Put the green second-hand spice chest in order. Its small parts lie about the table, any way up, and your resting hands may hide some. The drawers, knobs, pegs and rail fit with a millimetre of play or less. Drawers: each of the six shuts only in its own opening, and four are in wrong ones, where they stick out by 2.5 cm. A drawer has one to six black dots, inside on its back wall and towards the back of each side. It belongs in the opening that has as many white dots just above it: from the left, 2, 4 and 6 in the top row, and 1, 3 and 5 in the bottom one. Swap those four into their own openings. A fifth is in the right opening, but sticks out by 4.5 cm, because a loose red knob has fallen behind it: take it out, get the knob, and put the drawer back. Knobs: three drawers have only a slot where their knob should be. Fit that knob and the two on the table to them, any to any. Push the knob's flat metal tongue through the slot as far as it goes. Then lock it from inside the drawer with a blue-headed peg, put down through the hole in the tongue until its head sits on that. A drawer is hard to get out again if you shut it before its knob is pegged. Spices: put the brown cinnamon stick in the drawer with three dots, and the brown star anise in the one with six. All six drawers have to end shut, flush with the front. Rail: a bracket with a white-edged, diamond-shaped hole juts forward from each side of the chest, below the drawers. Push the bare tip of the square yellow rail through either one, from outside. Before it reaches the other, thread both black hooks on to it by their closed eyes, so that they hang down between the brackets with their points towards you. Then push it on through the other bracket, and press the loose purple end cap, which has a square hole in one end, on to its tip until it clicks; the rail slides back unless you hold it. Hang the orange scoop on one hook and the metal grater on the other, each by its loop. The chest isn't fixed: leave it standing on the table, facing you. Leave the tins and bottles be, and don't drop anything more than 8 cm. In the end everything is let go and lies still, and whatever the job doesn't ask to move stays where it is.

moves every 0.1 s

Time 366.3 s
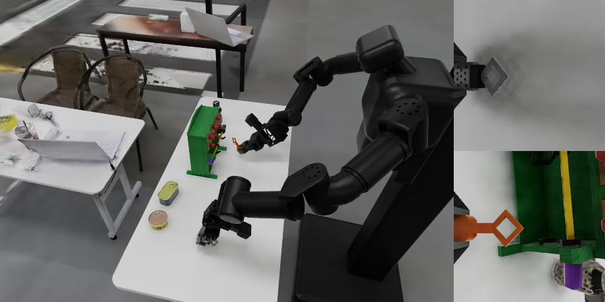C543 R513745514427565518528505596026e606670560 L474752395458591504490500401028e559652372

R486506515507498516490
R487505511507498515490
R489505510506498512490
R491505507504498510490
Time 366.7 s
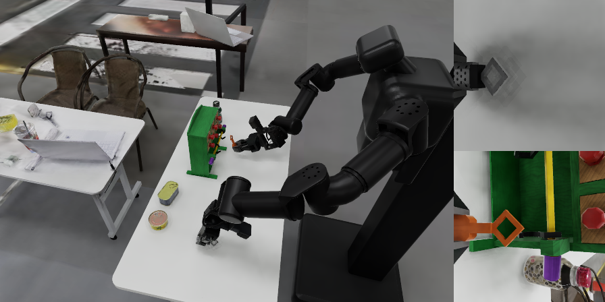C543 R507746519414547520525503597026e608675556 L474752395458591504490500401028e559652372

R496504505502499505490
R498504504502500504490
R495501504503499505490
R495503504503499505490
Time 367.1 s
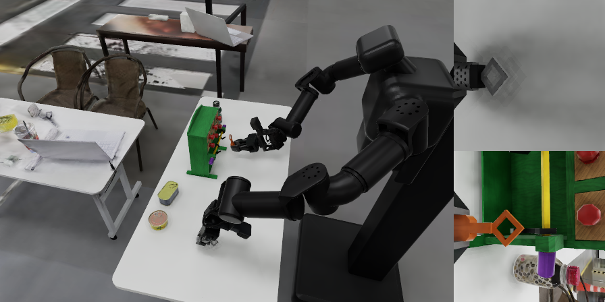C543 R505746520410539521523501597026e608678554 L474752395458591504490500401028e559652372

R495502504502499506490
R495502504502499506490
R496503504502500505490
R498503502
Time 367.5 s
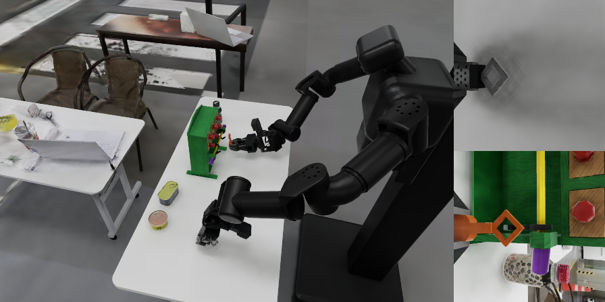C543 R503746522407532521522501597026e608680551 L474752395458591504490500401028e559652372

R500503500
hold
hold
hold
R494499501500499499490
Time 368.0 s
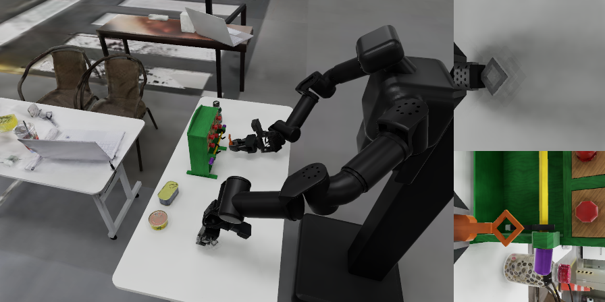C543 R502747522407532521522501598026e608680550 L474752395458591504490500401028e559652372

R488498502499498498490
R488498503
R491500503
R495503501
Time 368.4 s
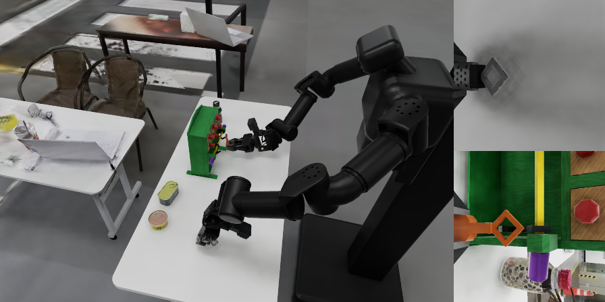C543 R499747523407533519520501598026e607680549 L474752395458591504490500401028e559652372

R496504501
R496505501
R496505501
R496505501
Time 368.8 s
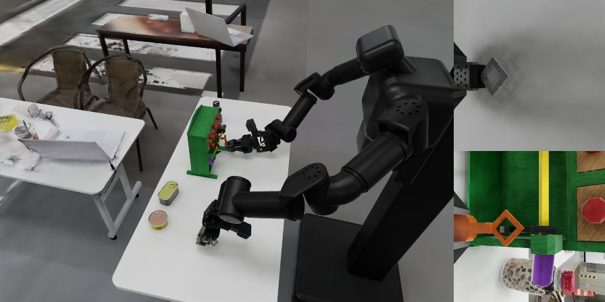C543 R497749523408533519520501598026e606681547 L474752395458591504490500401028e559652372

R496505501
R496505502
R496505502
R496506502
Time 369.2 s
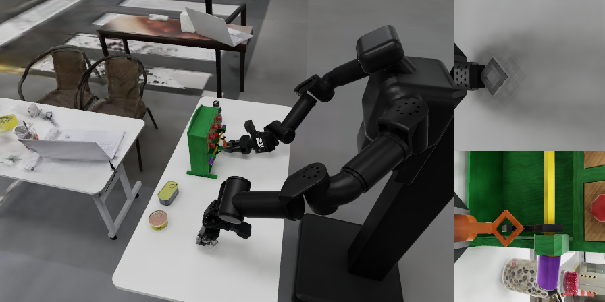C543 R495751523407533519520501598026e605682544 L474752395458591504490500401028e559652372

R496506501
R498504500500500500514
R499501500500500500511
R500500501500501500509
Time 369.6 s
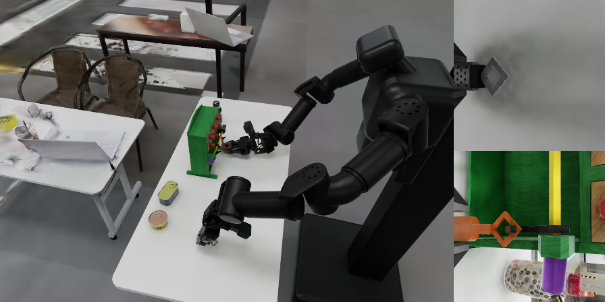C543 R495752523407533519520501598034e605682542 L474752395458591504490500401028e559652372

hold
hold
hold
hold
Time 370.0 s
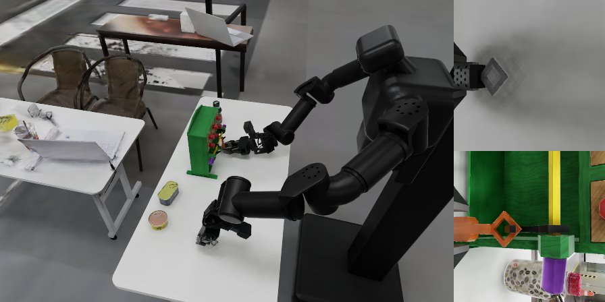C543 R495752523408533519520501598035e605682542 L474752395458591504490500401028e559652372

hold
hold
hold
hold
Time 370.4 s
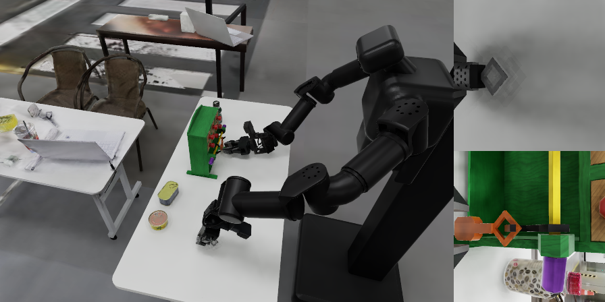C543 R495752524408533519521501598035e605682542 L474752395458591504490500401028e559652372

R505498499 L503499514503497502490
R510496497 L507498529507494503490
R513495497 L511499538509493503490
R509497498 L508500524505496502490
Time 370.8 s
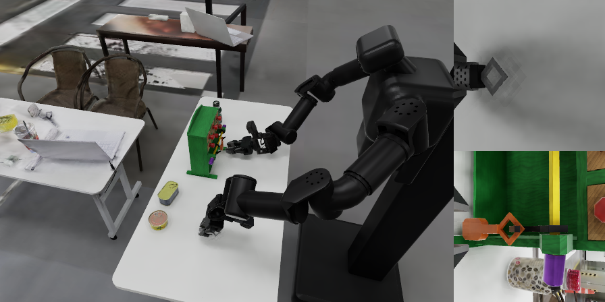C543 R498751523408533520521501598035e607682546 L476751405454589508497508400028e562653369

R508496499 L508500524505496502490
R511495498 L508498529507493503490
R513494498 L511499538508493503490
R508496498 L508500524505496502490
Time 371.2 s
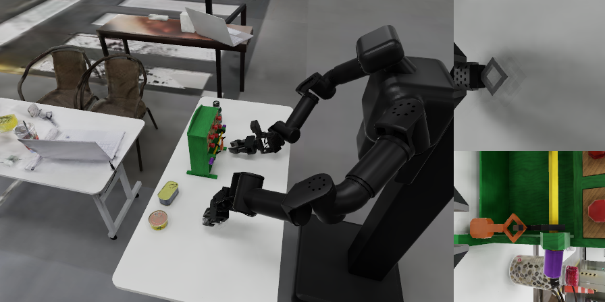C543 R503749522408533520521501598035e609680550 L479750416450586511505516401028e564656368

R515490502499500497500 L504501509510486499490
R525482505499500494500 L500501500515474496490
R529477509499500492500 L501502499517470495490
R518484506499500495500 L502502500511482497490
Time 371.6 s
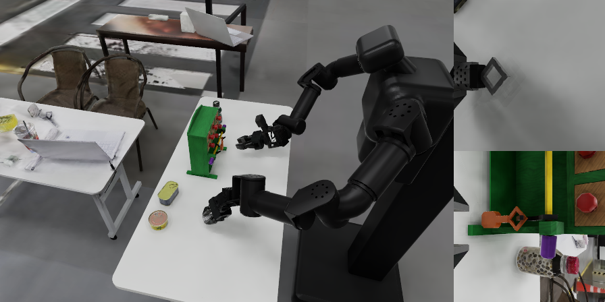C543 R512744524411541520522501597035e612675561 L479750418450586512537533413028e567660366

R516482508499501496500e513487523 L502502500511482497490
R522480511499501494500e517484527 L500501499515474497490
R525475515498501493500 L501501501518470496490e513519499
R516482511499501496500 L503502501512481497490e510515500
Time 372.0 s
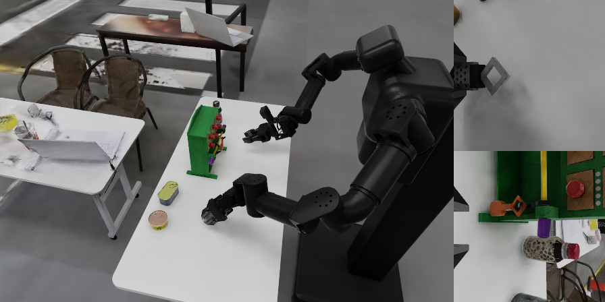C543 R520738527415549520524500597035e617669570 L479750417450586512562545436028e570664366

R515480511499501496500 L503502502512480497490
R521478512499501493500 L501501500515474496490
R523472517499501493500 L502502503518471496490
R513479511499501497500 L501501502512481497490
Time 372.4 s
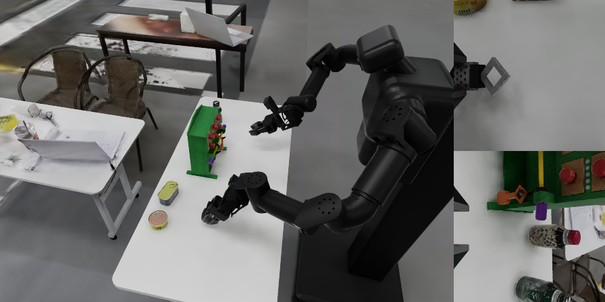C543 R528729532420557521526500597035e623661578 L479750417450586512582551475028e573670367

R504490506 L502501502516473496490
R501498500 L500500500524459494490
L502502503528453493490
L501501502528453493490
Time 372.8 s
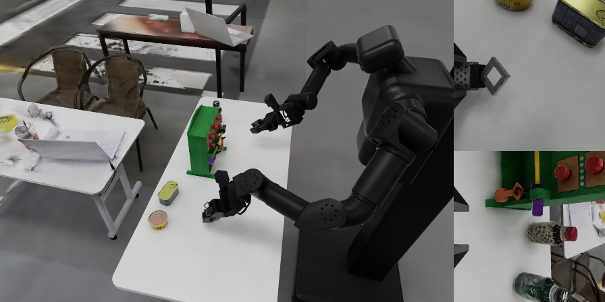C543 R529728533420557521526500597035e624659579 L479750417450586512582542539028e576678373

L505499516520469497490
L508498529512485501490
L511499539509493503490
L508500524505496502490
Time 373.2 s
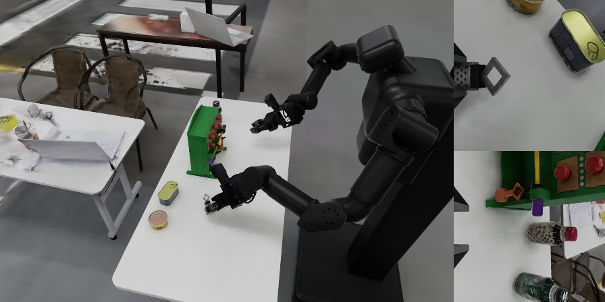C543 R529728533420557521526500597035e624659579 L482749428446583515570534563028e581687383

L508501523505495501490
L508499528507493503490e514517524
L512499540509493503490e518520530
L509501524505495501490
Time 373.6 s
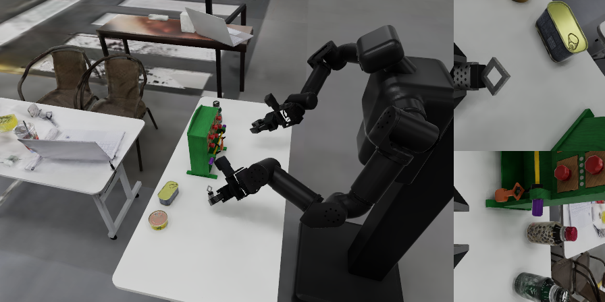C543 R529728533420557521526500597035e624659579 L485749439441579518563530572028e586692391

L508500523505495501490
L507498527506493503490
L512499538509493503490
L508500524506495502490
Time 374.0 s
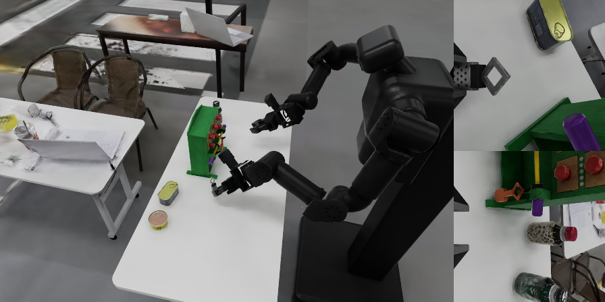C543 R529728533420557521526500597035e624659579 L488748450437575519555526579028e591696400

L507500523505495502490
L507498528506493503490e509504516
L512499538508493502490e510505519
L507500522505496501490
